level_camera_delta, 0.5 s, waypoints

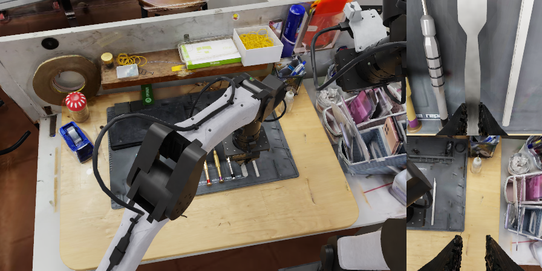R 258 502 446, -10 88 47, 98 -1 21, 21. L 95 781 430, 1 100 -4, 98 -1 19, 12. Camera 813, 0 84 54, 100 0 0

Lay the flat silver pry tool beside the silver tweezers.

R500500500500500500499 L502513499500499502493
